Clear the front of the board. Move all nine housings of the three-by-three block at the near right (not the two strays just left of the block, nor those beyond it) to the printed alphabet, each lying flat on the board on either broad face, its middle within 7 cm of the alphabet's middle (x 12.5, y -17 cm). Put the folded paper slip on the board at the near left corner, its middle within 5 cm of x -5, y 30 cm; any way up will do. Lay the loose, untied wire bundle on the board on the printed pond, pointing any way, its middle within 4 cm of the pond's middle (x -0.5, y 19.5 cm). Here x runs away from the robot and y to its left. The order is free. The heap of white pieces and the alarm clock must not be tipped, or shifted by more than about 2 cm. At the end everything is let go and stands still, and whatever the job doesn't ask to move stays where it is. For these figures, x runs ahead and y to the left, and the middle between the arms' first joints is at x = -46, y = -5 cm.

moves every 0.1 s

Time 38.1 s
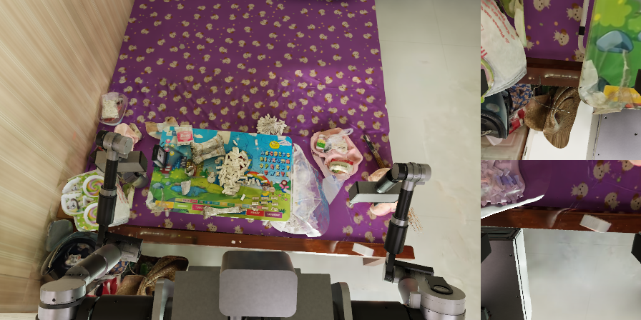C565 R611796342500600498600500499082e621783281 L399794368500600501600500502082e394777300

L527513501499499500500e516504498
R497500499 L587538500497496500500e552511492
R497500499 L635547495498496500500e580512486
R498500500 L618532491500499499500e568507486
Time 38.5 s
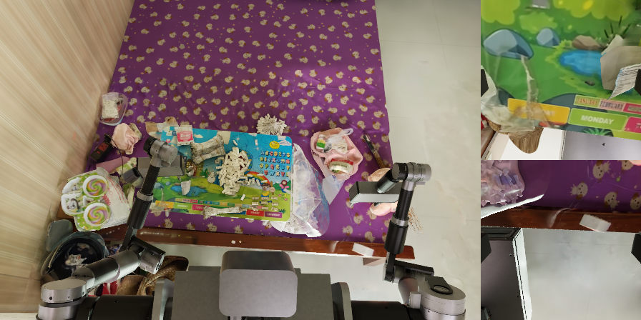C565 R611796342500600498600500499082e622783281 L435806367500600501600500507082e411779297

R498501500 L555512493e532502493
R498501499 L511504496
L500502498
L500502499
L500502499
L500502499
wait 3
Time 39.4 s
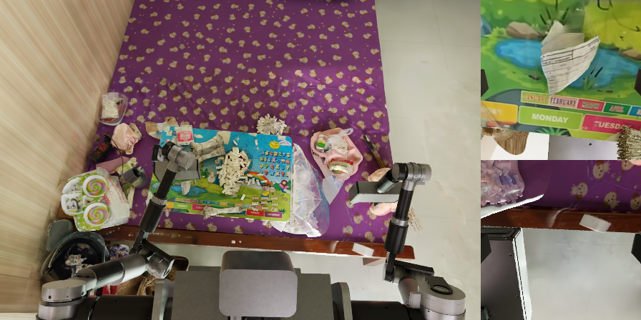C565 R611796342500600498600500499082e622783281 L444808366500600501600500507082e418780295

L502506498500501500476
L504511496500502500476
L503509497499501500491
L501510499e485501501
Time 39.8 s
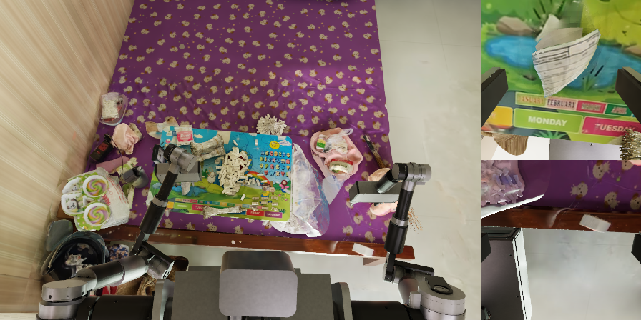C565 R611796342500600498600500499082e622783281 L445812365501600500600499506060e417781293

L500513500e481502500
L497514500
L499512499
L500511499
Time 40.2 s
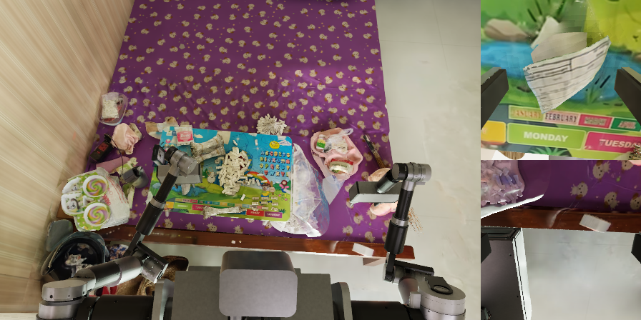C565 R611796342500600498600500499082e622783281 L445816365501600500600499505059e413782293

L500510500e489501499
L500509500e488501500
L499508500
L499505499
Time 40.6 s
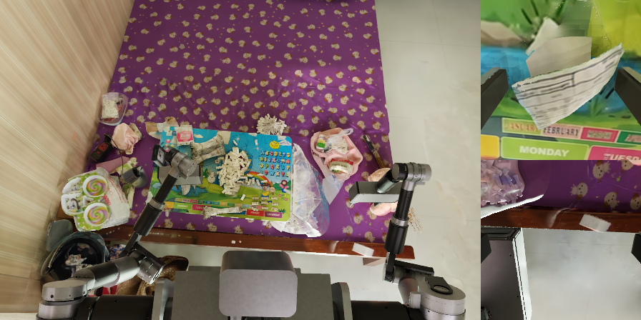C565 R611796342500600498600500499082e622783281 L445820365500600500600500505059e410782293

L500503499
L500502500500500500465
L500500500500500500465e495499501
L500500500500500500488e495499502
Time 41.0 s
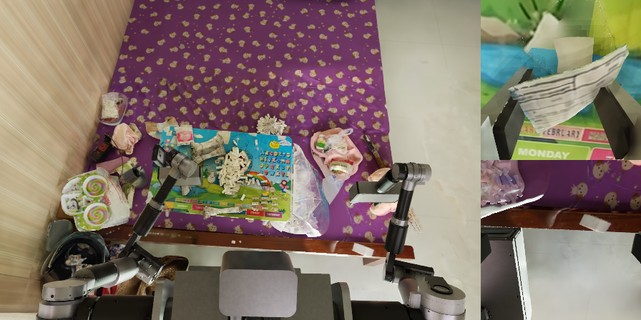C565 R611796342500600498600500499082e622783281 L445821365500600500600500505030e409782292

L499500500500500501495
L500500500500500500495
L501500500500500500495
L500494500500500500505
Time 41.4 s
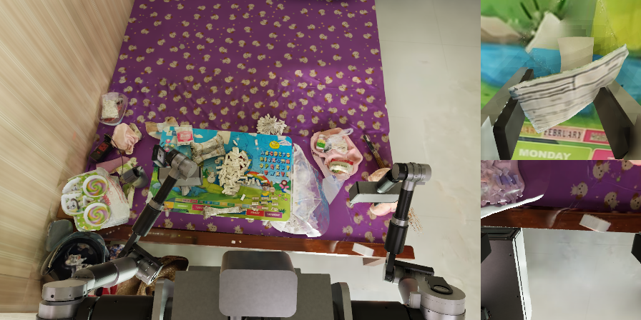C565 R611796342500600498600500499082e622783281 L444821365500600500600500505030e409782293

L500488500
L500486501
L500486501
L500487501
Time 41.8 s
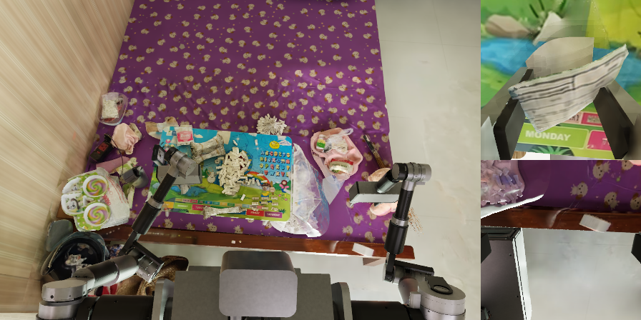C565 R611796342500600498600500499082e622783281 L444816365500600500600500505030e409781294

L500493500
Le494499503
Le494499502
hold
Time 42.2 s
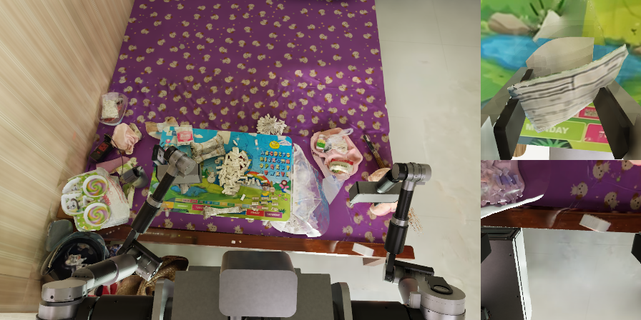C565 R611796342500600498600500499082e622783281 L445814365500600499600500505029e407781295

hold
hold
L483502495500505500500e485503494
L447504481500515500500e453507480
L421502470500521500500e430507468
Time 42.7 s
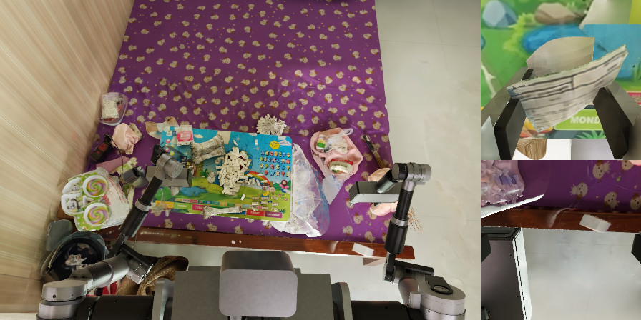C565 R611796342500600498600500499082e622783281 L431814361501600500599499489029e398782292

L434499473500517501500e441502472
L469499487500507502500e473500487
L494500497
hold
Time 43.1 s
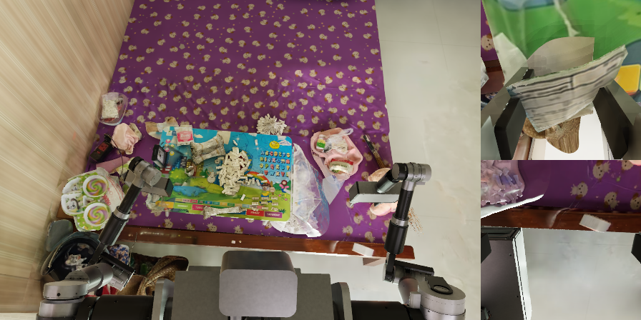C565 R611796342500600498600500499082e622783281 L418814355499600500598501479029e385782286

hold
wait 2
L500506500
L500512500
L499514499
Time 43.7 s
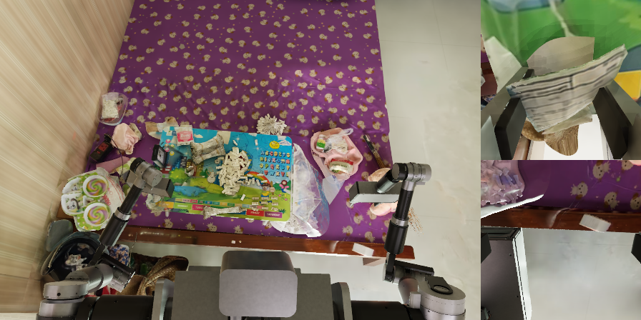C565 R611796342500600498600500499082e622783281 L419817356500600500598500479029e385783285

L500511499
L500508499
L500505500
L499503500
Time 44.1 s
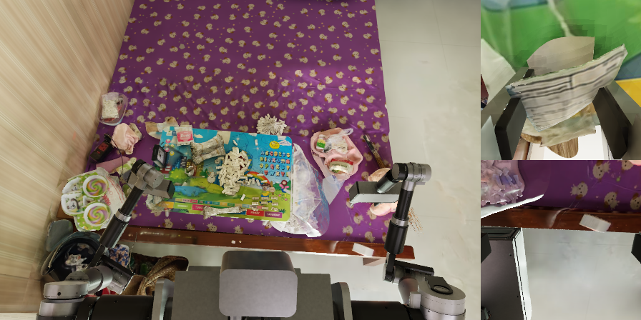C565 R611796342500600498600500499082e622783281 L419820356500600500598500479029e385783283

L499501500500500500532
L500501500500500500532e504502497
L500500500500500500510e504502497
hold
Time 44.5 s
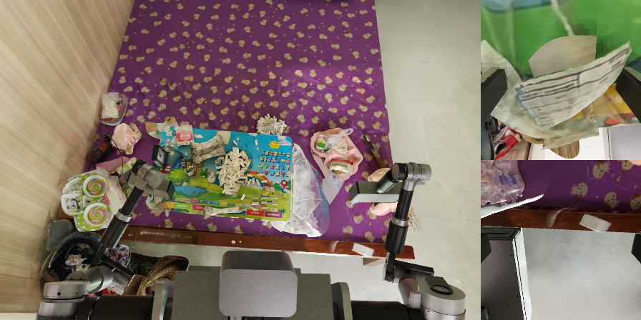C565 R611796342500600498600500499082e622783281 L419820356499600500598501479060e385784283

hold
hold
L500494500
L500488500
L500486501
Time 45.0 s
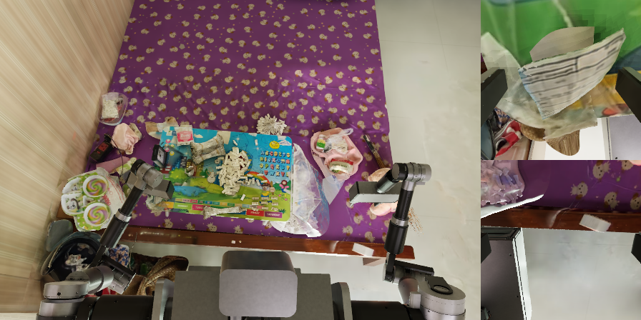C565 R611796342500600498600500499082e622783281 L418818355499600499598501479060e385783284

L500489501
L501489500
L500486500
L500485501
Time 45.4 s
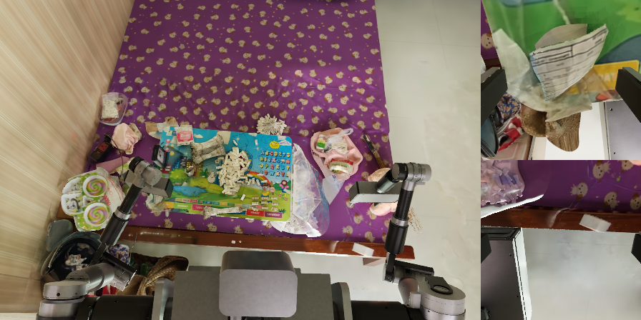C565 R611796342500600498600500499082e622783281 L418813355499600499598501479060e386783286

L500485501
L501486501e509500504
L501492501e509501501
L501497500
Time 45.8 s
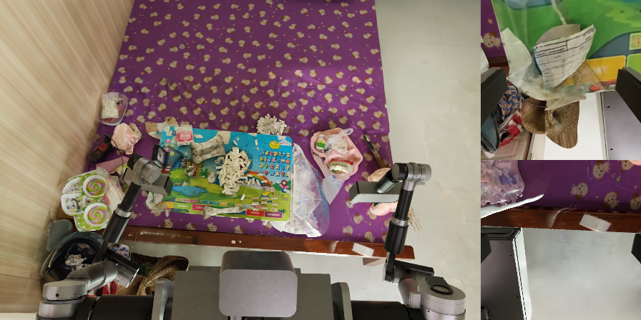C565 R611796342500600498600500499082e622783281 L419808355500600500598500479060e389782288

hold
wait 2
L507501501500504499500e502500500
L528503502500515499500e507499506
L553505500500529499500e514497513
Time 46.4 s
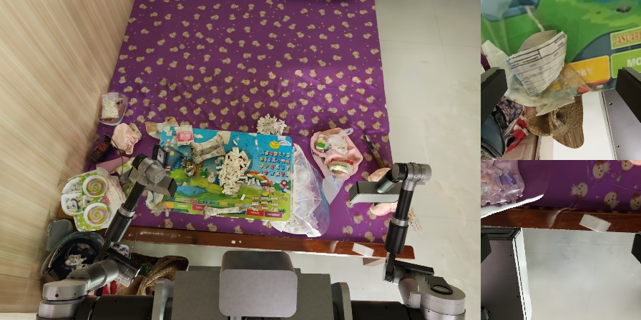C565 R611796342500600498600500499082e622783281 L426809355500600499593500463060e391782290

L573506497500540498500e521495518
L583507491500547499500e525493522
L585506484501550500500e527492523
L579506479501548500500e527491521
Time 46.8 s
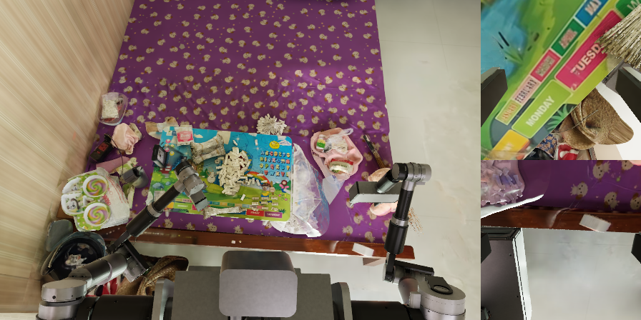C565 R611796342500600498600500499082e622783281 L460812350501600499548499412060e401779298

L567505477501543501500e525491518
L549504480501533502500e520492515
L529503487501520501500e512495509
L511501495500508500500e504498503
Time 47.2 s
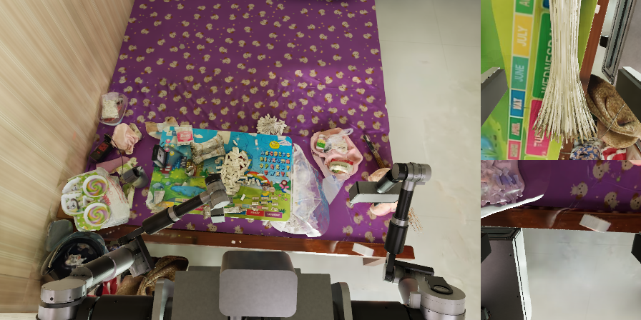C565 R611796342500600498600500499082e622783281 L479814342501600500508500400060e408777303

L502500499
hold
hold
hold
L501506499500500500482
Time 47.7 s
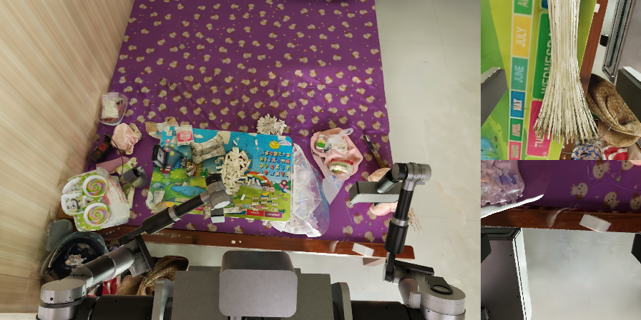C565 R611796342500600498600500499082e622783281 L479814343500600500508500400055e409777303

L501511498500500500482
L500508499500500500493
L500508499e509508486
L500509500e511510483
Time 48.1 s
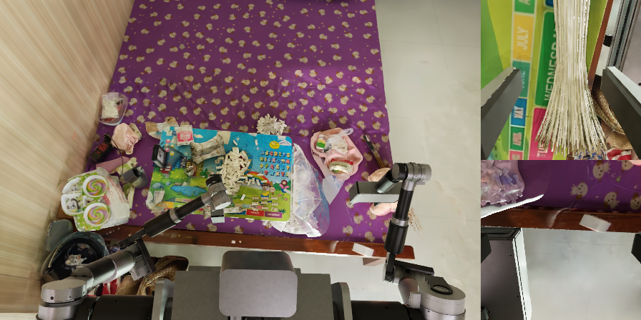C565 R611796342500600498600500499082e622783281 L479817343500600501507501400044e409778301

L502509497
L501507499
L500507500
L500505500e506504491
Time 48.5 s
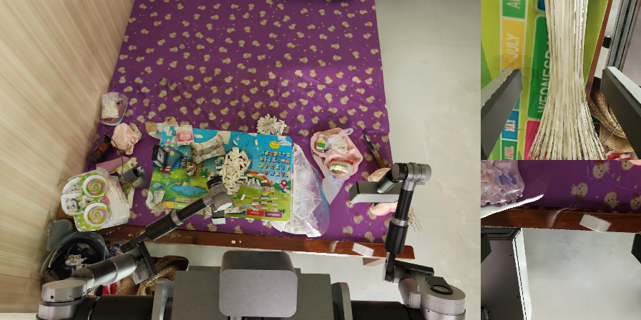C565 R611796342500600498600500499082e622783281 L479820343500600500507500400043e411780298

L500503500e508505490
L501502499500500500466
L500501499500500500466
L500500499500500500488
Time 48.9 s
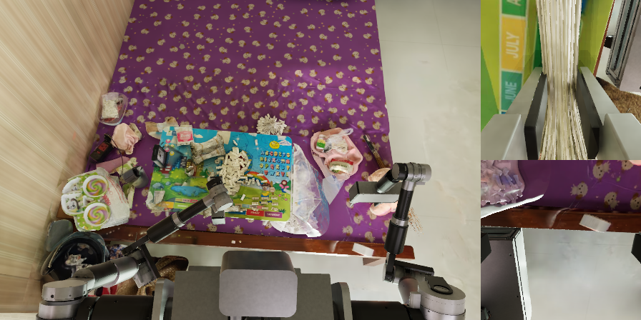C565 R611796342500600498600500499082e622783281 L479821343500600501508501400014e412781296

L500500500500500500495
hold
hold
L500494500500500500505
L500488500
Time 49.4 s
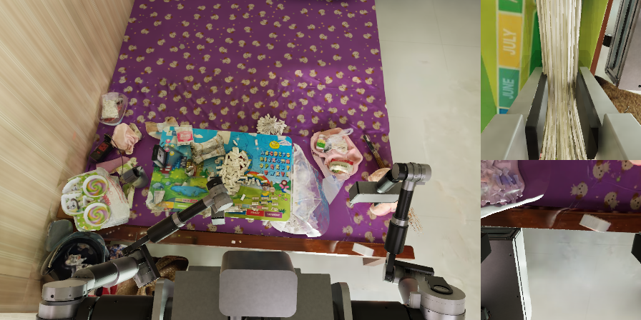C565 R611796342500600498600500499082e622783281 L479820342500600500507500400013e412781296

L500486500
L500486501
L501488501
L501493500
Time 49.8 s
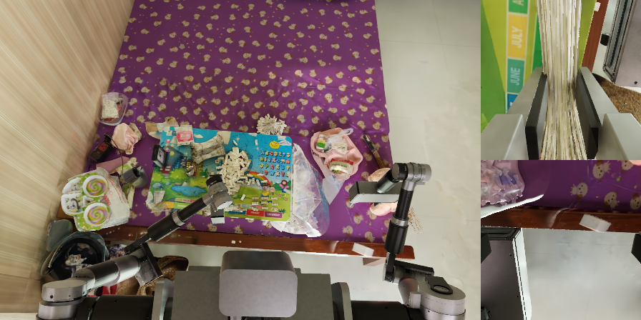C565 R611796342500600498600500499082e622783281 L479815342500600500507500400013e413780297

L501498500
hold
hold
L480503513e486498504
L436506540499500501500e454493512
